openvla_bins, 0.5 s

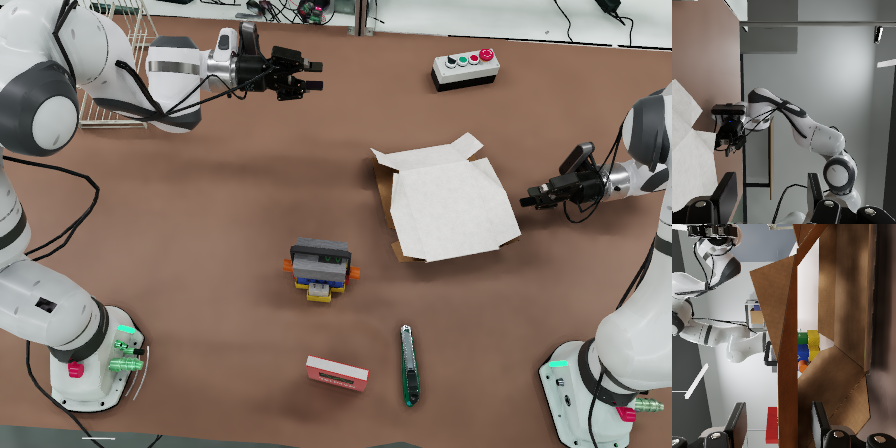R 454 -62 1152, -98 18 -9, -1 42 91, 49. L -37 -313 1040, 100 6 -2, 1 -43 -90, 53. Camera 1110, 1 -43 -90

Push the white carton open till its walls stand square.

125 131 133 126 128 130 143 128 128 128 128 128 128 154
